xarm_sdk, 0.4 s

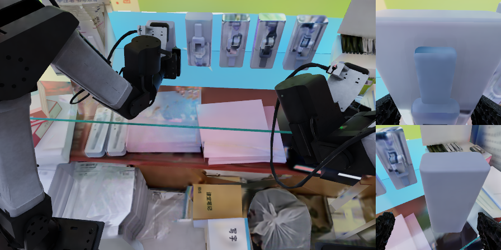R 308 -237 107, 84 -42 -35, -46 -88 -4, 93. L 468 142 81, 97 -2 -26, -3 -100 -3, 69. Camera -81 -4 539, 56 10 -82, 10 -99 -5
right.set_servo_cartesian([308.2, -237.0, 106.9, -173.2, -69.3, -34.1])
right.set_gripper_position(840)
left.set_servo_cartesian([467.9, 141.9, 80.7, -173.9, -75.1, -7.5])
left.set_gripper_position(622)

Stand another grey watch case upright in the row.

right.set_servo_cartesian([301.3, -245.6, 99.1, -180.2, -69.6, -28.0])
right.set_gripper_position(850)
left.set_servo_cartesian([474.7, 144.9, 96.8, -177.7, -79.1, -2.8])
left.set_gripper_position(451)
